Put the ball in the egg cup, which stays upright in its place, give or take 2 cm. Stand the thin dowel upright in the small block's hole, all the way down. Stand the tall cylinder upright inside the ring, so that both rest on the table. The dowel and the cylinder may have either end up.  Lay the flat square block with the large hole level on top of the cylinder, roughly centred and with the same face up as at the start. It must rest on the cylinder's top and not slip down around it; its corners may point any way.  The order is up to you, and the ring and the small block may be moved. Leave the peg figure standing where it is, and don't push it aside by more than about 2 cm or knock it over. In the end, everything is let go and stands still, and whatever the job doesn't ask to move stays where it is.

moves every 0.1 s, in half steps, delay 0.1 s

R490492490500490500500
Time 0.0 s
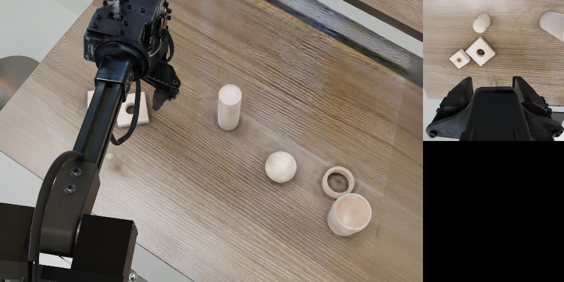C571 R478659321489599492416495553051

R489486477500482500500
R483502469504474494500
R476518461509466488500
R470530461509462488473
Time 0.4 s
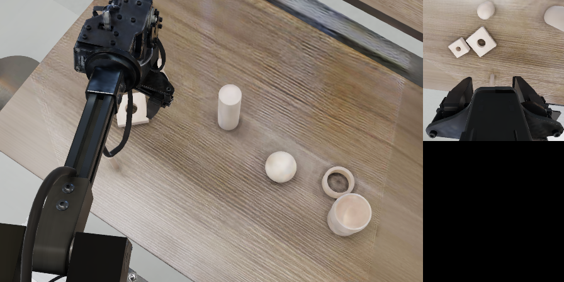C571 R474659316491599492409495540051

R472532463506464490473
R483520475504476494485
R489520481504480496500
R493524486504480496500
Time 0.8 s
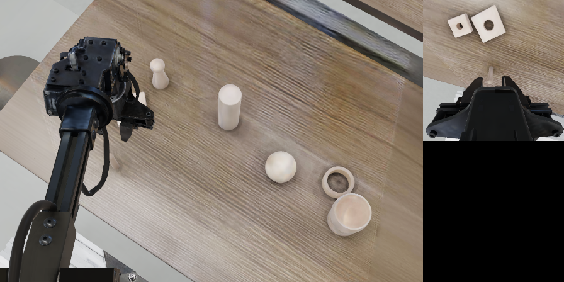C571 R469664310495600494403497523025

R493526482500482494500
R495522486502486494500
R494516490502488496500
R498516494502488496500
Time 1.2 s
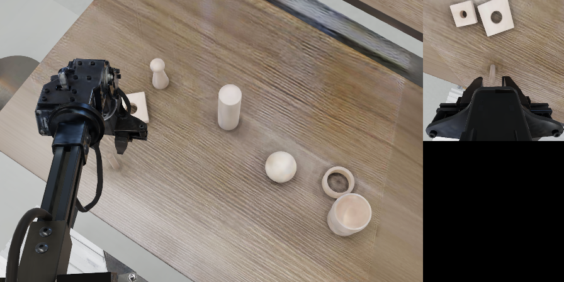C571 R467668307497600494401498514025

R500516496504488496500
R500516496504488496500
R502516496504488496500
R502516494504490498500
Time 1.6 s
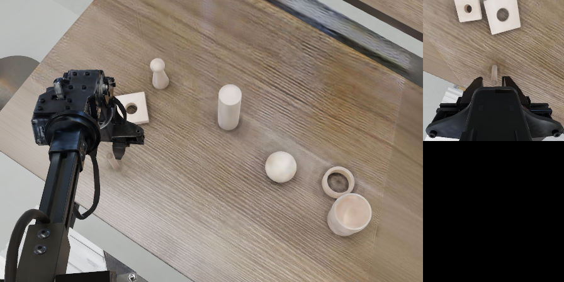C571 R466671306499600496400499507025

R504510496502494498500
R504504498
R504504500
R504504500
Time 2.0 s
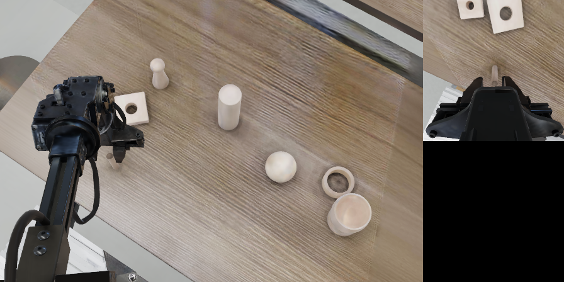C571 R466672306499600496400499505025

R504502502
R504504500
R506502500
R504502498
hold
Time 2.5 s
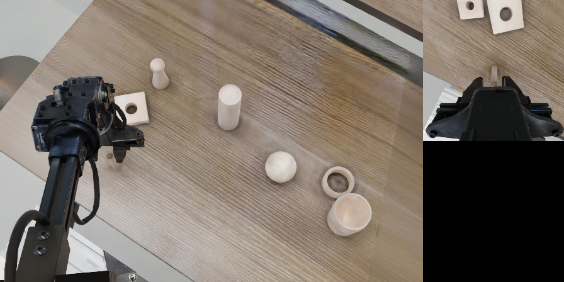C571 R466672306499600497400499504025

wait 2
R498518498
R498536498498498498500
R498538498
R498536496
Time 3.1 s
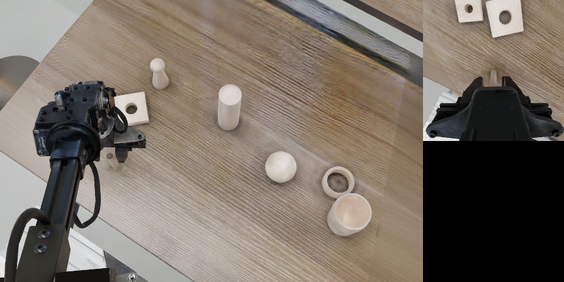C571 R467676306500600500400500504025

R498522496
R498510496
R498506498
R498504500
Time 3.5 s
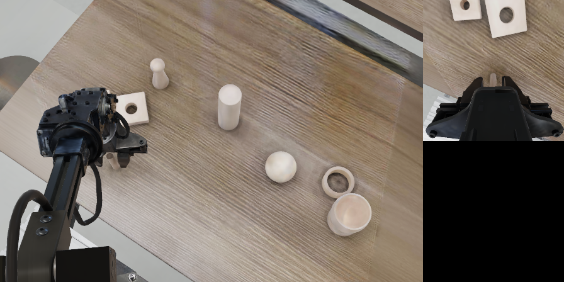C571 R467678306500600499400500504025

hold
hold
R498502500500500500476
R498500500500500500476
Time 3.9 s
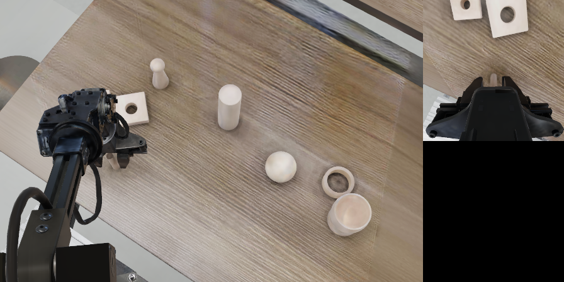C571 R466679306500600498400500503012

R500500500500500500489
R502500500500500500494
R500500500500500500494
R500500500500502500494
R500480506498500500494
R499458516498498502494
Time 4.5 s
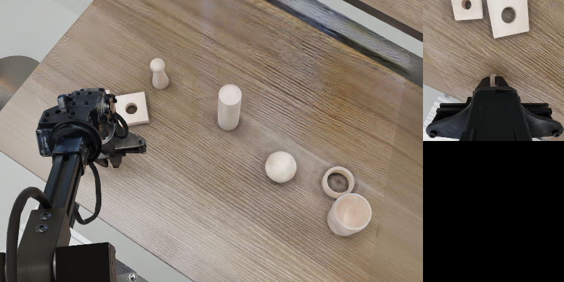C571 R466679305500600496400501503007

R492452536490494502494
R486454553482490499494
R481464563480486499494
R479478563480486499494
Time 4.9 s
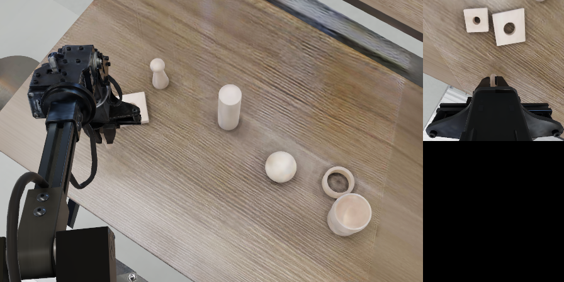C571 R465669314501599486400501497007

R481484557482488499494
R486494535488492499494
R489510528492494500494
R491514528492492500494
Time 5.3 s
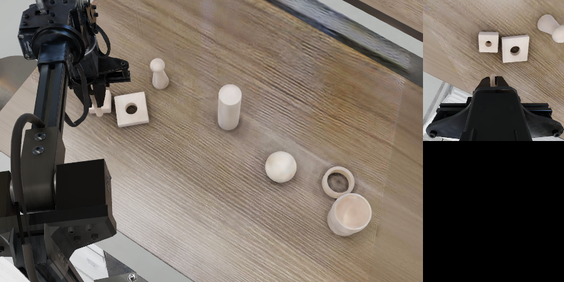C571 R462667323502598478400500492008

R493516526492494500494
R493512520494494500494
R493510518496494500494
R493508516496496500494
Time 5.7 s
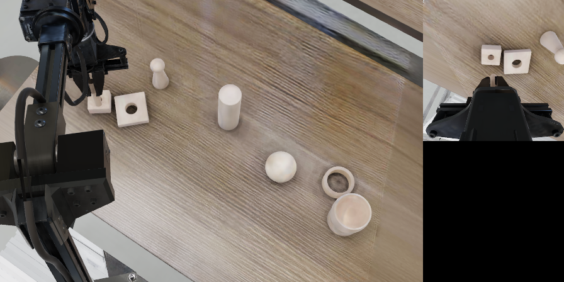C571 R461670328503597474401500489008

R494506510
R498508504494498498494
R498510500494498498494
R498512498494498500494
